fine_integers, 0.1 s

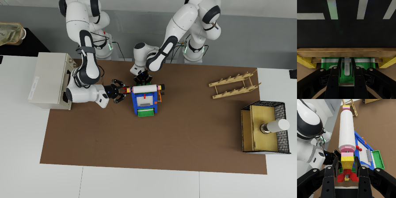R 509 -102 322, -31 74 -60, 93 11 -34, 37. L 383 -15 53, 46 6 -88, 12 -99 -1, 22. Camera 875 42 1449, -27 -1 -96, -4 100 0
50903,-10190,32250,-16305,-15453,-4018,3723,38286,-1471,5281,-30082,-1847,-7487,2184

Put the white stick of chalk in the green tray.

51021,-10403,32371,-16297,-15495,-4010,3708,38132,-1494,5563,-30085,-1821,-7481,2137
